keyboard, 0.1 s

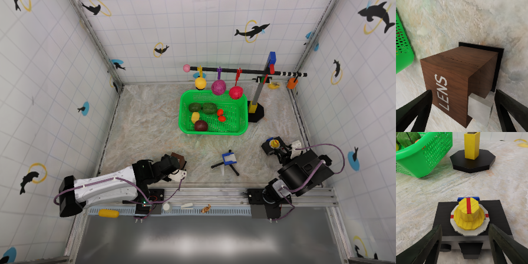R 385 874 396, -40 38 83, 91 5 41, 48. L -155 863 313, 23 82 53, -31 57 -76, 65. Camera 945, -3 87 50, 100 4 0

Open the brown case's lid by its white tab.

R> d1 x1 L> x1
